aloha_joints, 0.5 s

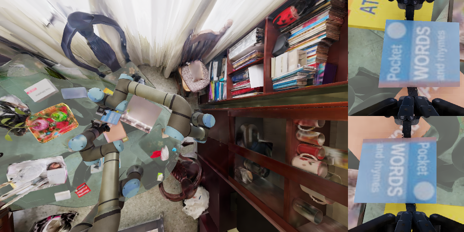R joints 130 -40 57 -108 -76 92, 578 181 57, -13 22 -97, 86 51 0, 0. L joints 74 -78 124 -148 -98 -146, 505 290 58, 13 -21 -97, -85 -53 0, 0. Camera 367 -52 996, -17 -16 -97, -59 -77 23
[1.295, -1.364, 2.167, -2.585, -1.707, -2.549, 0.00, 2.267, -0.689, 0.991, -1.877, -1.325, 1.598, 0.00]

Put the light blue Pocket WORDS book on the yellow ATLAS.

[1.296, -1.304, 2.079, -2.560, -1.724, -2.510, 0.00, 2.237, -0.677, 0.967, -1.863, -1.322, 1.596, 0.00]
